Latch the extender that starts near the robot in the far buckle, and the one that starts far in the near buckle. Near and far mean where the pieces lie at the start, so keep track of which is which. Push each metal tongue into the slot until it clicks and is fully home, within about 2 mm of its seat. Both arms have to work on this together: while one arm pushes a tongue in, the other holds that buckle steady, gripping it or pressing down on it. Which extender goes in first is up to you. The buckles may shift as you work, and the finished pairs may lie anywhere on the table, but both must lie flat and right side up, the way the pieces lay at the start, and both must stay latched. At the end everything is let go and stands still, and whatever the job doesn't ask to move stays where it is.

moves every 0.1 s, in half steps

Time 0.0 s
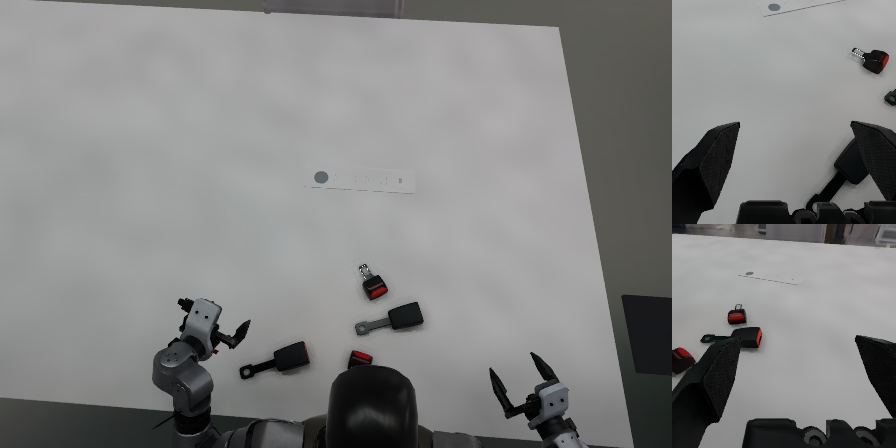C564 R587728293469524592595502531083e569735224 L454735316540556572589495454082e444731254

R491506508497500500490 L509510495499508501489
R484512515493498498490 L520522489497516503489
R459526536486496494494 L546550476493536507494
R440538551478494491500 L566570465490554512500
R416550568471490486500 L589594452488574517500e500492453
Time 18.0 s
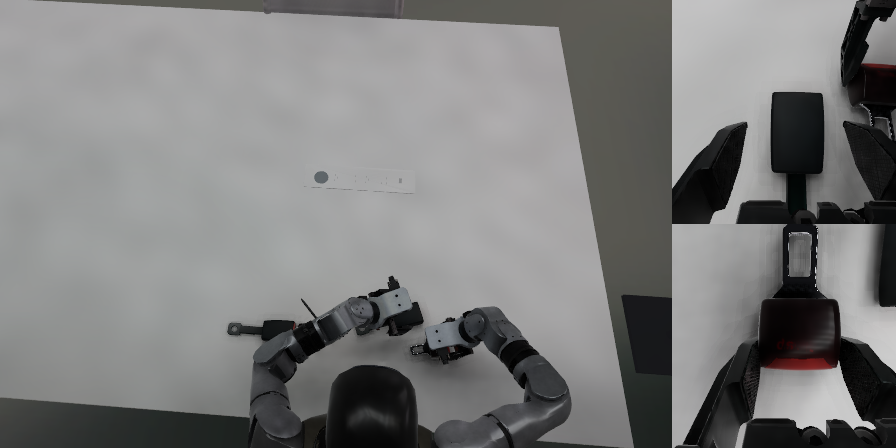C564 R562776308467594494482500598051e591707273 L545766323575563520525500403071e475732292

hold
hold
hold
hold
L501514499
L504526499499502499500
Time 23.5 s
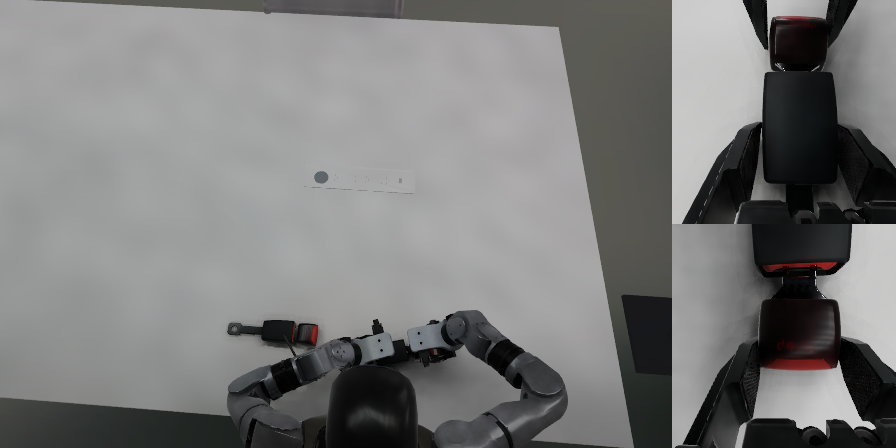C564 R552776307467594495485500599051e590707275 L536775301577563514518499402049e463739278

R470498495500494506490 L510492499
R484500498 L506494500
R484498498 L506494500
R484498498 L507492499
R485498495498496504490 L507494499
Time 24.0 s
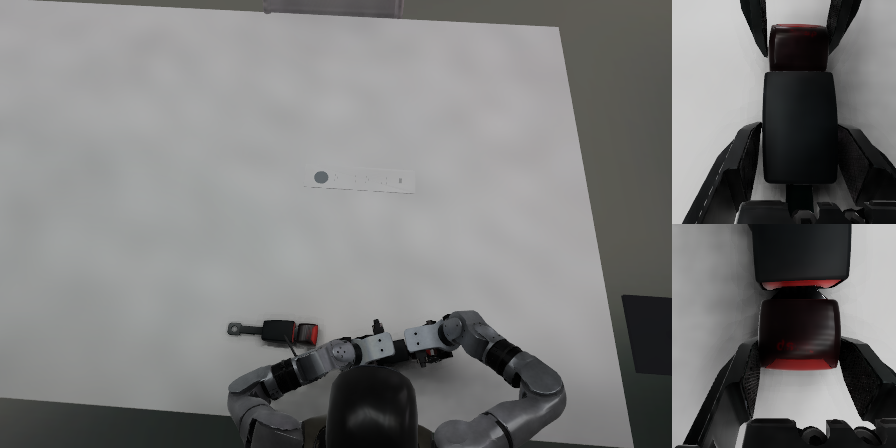C564 R551776307467594495485499599051e589708275 L536775301576563514519500402049e463739278

R486498497498496504490 L507492499
R486498497498496504490 L507492499
R486498497498496504490 L507494499
R487498498 L507494499
R490498498 L507494499
R490498498 L507494499
R490500498 L507494499
R492500497 L507494499
R492500497 L507494499
R492498497 L507494499
R492498497 L507494499
R492498497 L507494499
R490498498 L507494499
R490498498 L507494499
R494502497500498503522 L504498499500500497523
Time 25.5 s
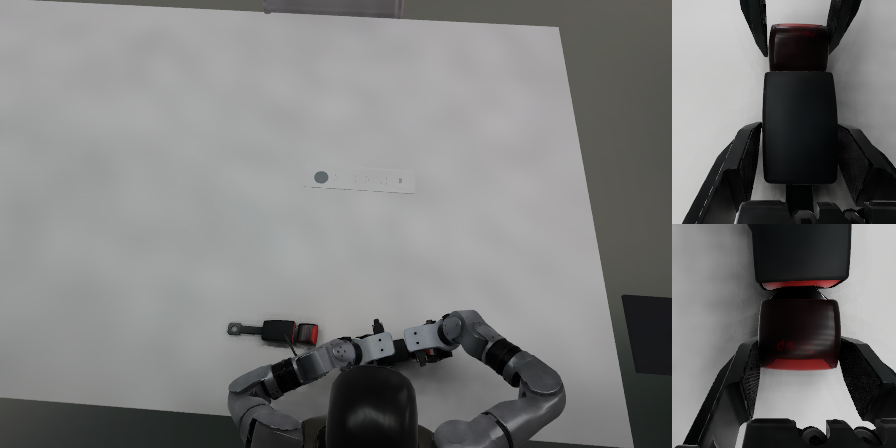C564 R551776307466594495484500599053e589708276 L537774301577562514518500402051e463739278

R499504499500498500522 L503502500500500500523
R504506502500500497516 L494510500500500503518
R527510505499508490500 L477528502497496511500
R524498505500506492500 L479518501495496513500
R524488505500506492500 L477510499495496513500
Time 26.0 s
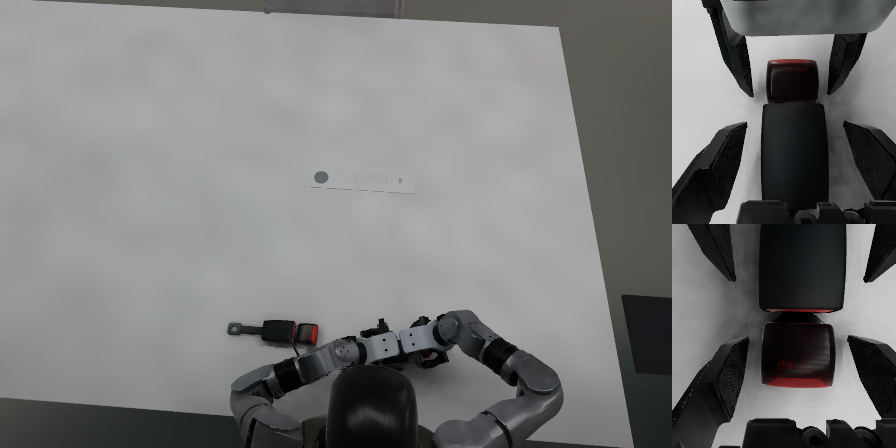C564 R547775306463593493481499598071e589708276 L540771301580558514516501401071e464739279

R523464503500506492500 L476486501495496513500
R524446505500508492500 L479464501495496510500
R531444504502508493500 L467462503494496511500
R537452501500506494500 L458472502494496511500
R561456500500506494511 L433476505495496510510
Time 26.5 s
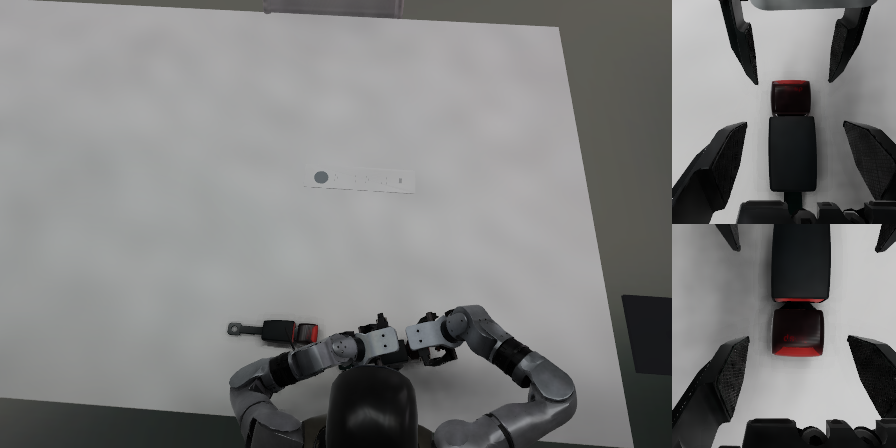C564 R551765306464593493481500598074e591701273 L537760301580558514516501401073e463737281

R581454501500506494511 L413476507497494511510
R578462501500506494506 L419482508495494510507
R562472505502506496500 L438488504494496508500
R539486504502506496500 L457504504494496508500
R531494507500508494500 L470514503494494511500
